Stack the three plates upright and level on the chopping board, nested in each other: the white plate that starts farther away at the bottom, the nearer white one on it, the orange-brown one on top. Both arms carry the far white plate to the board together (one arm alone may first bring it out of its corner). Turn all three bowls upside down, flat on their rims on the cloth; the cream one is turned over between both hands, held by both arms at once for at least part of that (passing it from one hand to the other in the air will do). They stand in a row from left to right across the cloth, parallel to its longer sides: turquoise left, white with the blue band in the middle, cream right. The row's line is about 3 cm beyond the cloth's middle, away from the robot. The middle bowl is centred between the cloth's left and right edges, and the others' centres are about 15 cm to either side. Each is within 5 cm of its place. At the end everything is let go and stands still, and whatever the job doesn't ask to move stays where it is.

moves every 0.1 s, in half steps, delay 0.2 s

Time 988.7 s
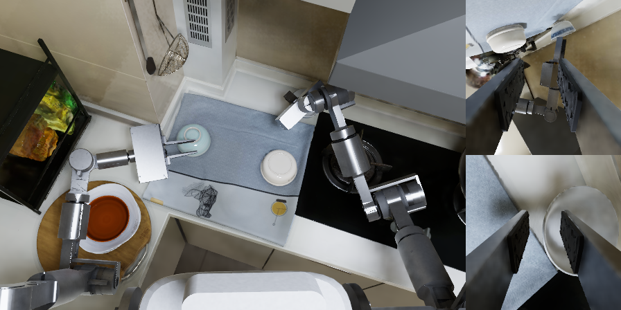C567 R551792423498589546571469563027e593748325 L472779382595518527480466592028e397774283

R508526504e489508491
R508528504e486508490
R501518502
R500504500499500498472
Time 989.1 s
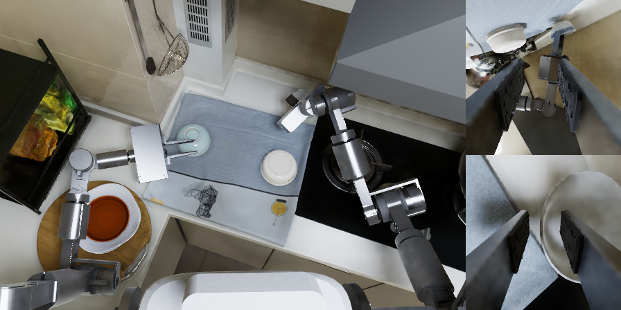C567 R554798424499589546571468563027e593750324 L472779382595518527480466592028e397774283

R500500500499500498472
R498500501500500500491
hold
hold
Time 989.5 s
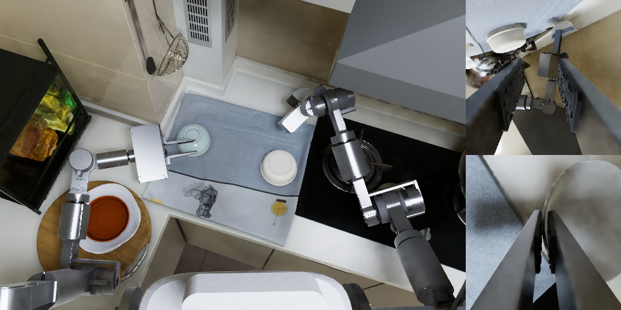C567 R554799424499589546571469563004e593750323 L472779382595518527480466592028e397774283

hold
R500488500
R500474500
R500460500
R500450500
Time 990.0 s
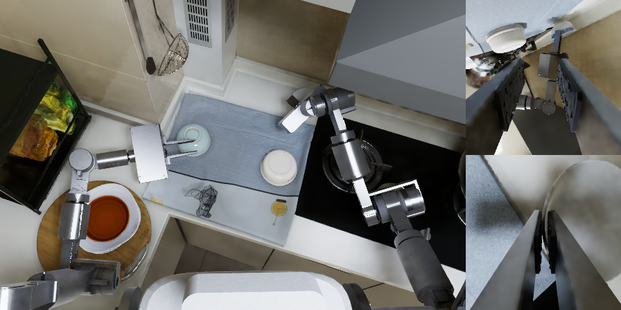C567 R554797423499589545571469563004e592750324 L472779382595518527480466592028e397774283

R476442485
R453438467
R453450467e456496495
R467462475e460498494
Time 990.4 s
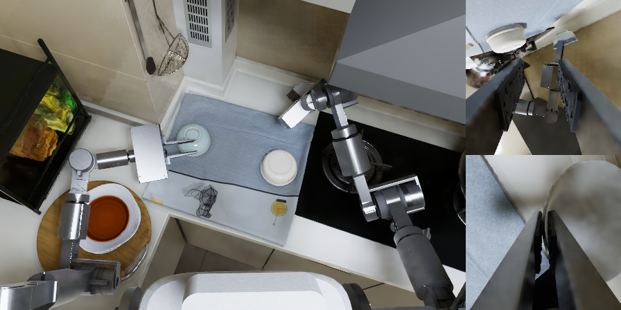C567 R551787421499589545571469563004e591747326 L472779382595518527480466592028e397774283

R482482485
R494494496
hold
hold
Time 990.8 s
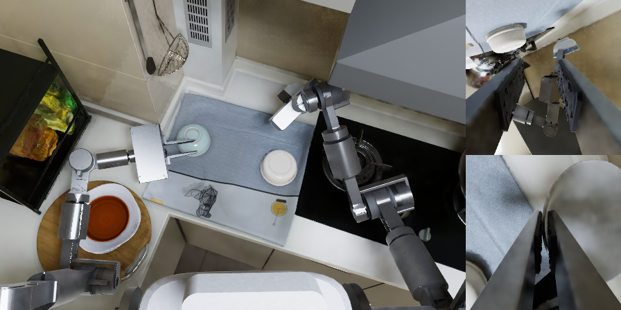C567 R544780416499589546571469563004e585747325 L472779382595518527480466592028e397774283

hold
L500500500500500500534
L500500500500500500534
L500500500500500500516
hold
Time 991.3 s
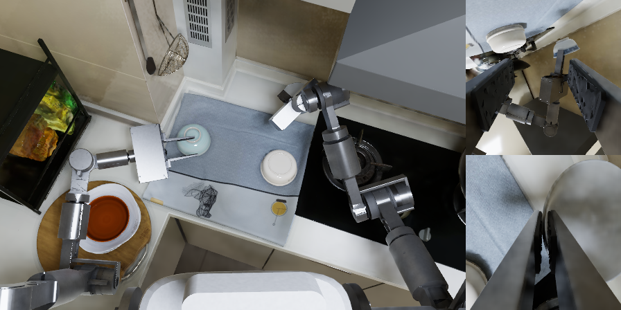C567 R544780416499589546571469563004e584747325 L472779382595518527480466592054e397774283

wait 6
R492502496497502505497e497500499
R475508481494508519497e495508491
R452510461487514538497e493520479
R431508443481518552497e489528468
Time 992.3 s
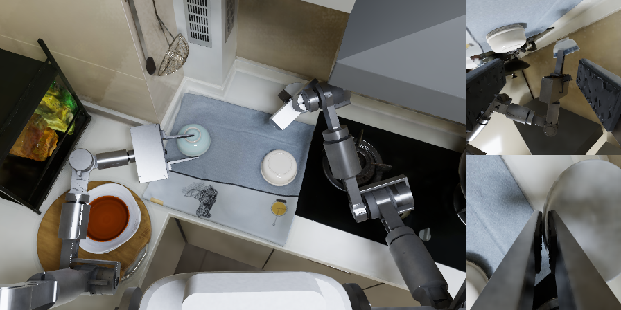C567 R543781415495590544575474561004e584748323 L472779382595518527480466592062e397774283

R421498431475526565497e488536458
R423482426468532576497e486540450
R434462427462536584497e488542443
R457446432457540588497e488544437
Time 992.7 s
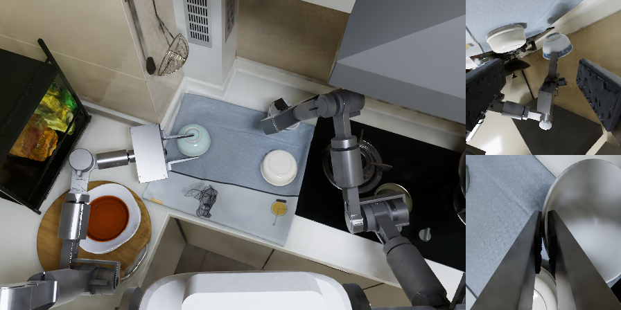C567 R527779402459586532586524545004e582755315 L472779382595518527480466592062e397774283

R485432440455542588497e489544432
R516426451456542586497e490540430
R548426459457540581497e492536429
R577430465458538577497e492532431
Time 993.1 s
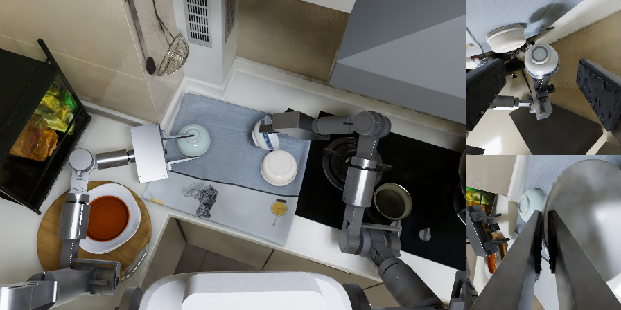C567 R523765389420553528556583503004e580763302 L472779382595518527480466592062e397774283

R593442468462536569497e495528434
R601454467467532561497e496526436
R601466467473528553497e496520442
R591476468480522542497e497516453
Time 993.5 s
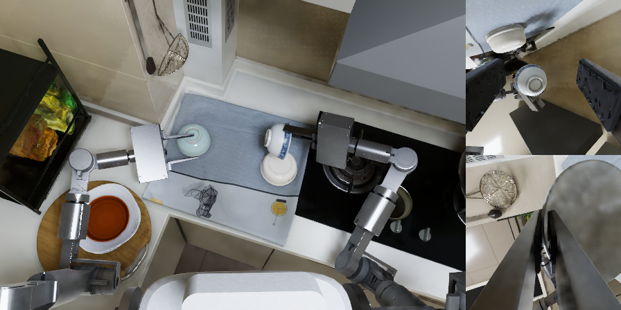C567 R542752382410517541503595468004e579770289 L472779382595518527480466592062e397774283

R569486473486516530497e499512465
R539494485491510518497e500506479
R515498493496504508497e499502492
hold
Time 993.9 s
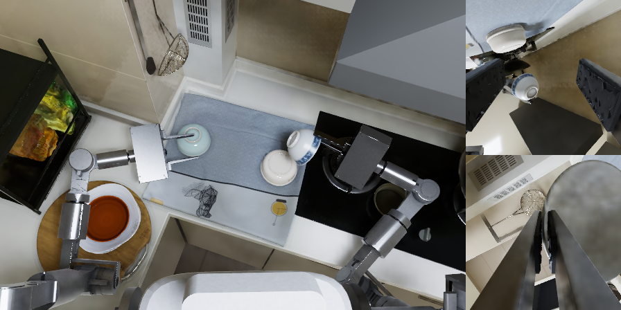C567 R557748377414502551477588459004e578772281 L472779382595518527480466592062e397774283

hold
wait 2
L513492502505504503500e501498508
L545476509519510506500e505488530
L587452514540520512500e512476557
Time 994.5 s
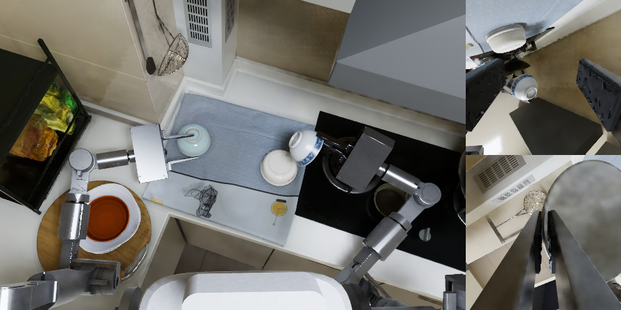C567 R558748376415500552475587458004e578773280 L473779382595518526482465592062e398773286

L622432513556530518500e518460582
L645422506566536521500e521446598
L655418498577540523500e526434607
L647426486581542524500e529426602
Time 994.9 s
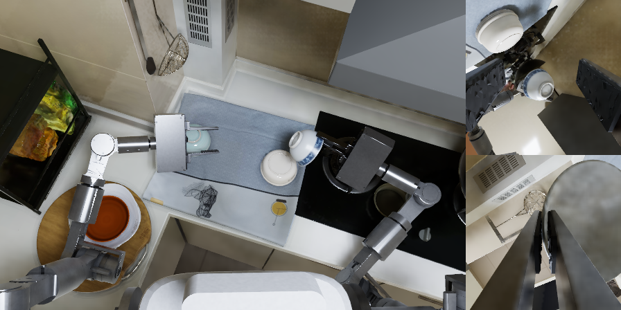C567 R558748376415500552475587458004e578773280 L497767384597522513506431572062e401765300

L639436476581542524500e532418597
L617450471574538522500e529420583
L590466473565534519500e525430565
L567476478551526515500e520440550
